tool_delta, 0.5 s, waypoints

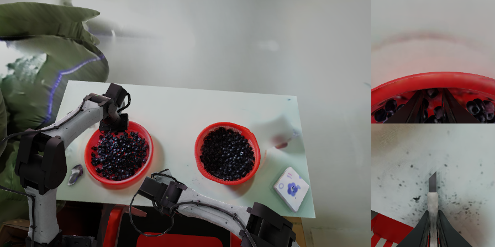R -42 895 126, -7 99 15, 90 0 43, 11. L -260 891 399, -2 99 11, 100 1 4, 25. Camera 909, 1 90 43, 100 -1 0

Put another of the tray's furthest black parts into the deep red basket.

R501504488500500500492 L504502491500502501479
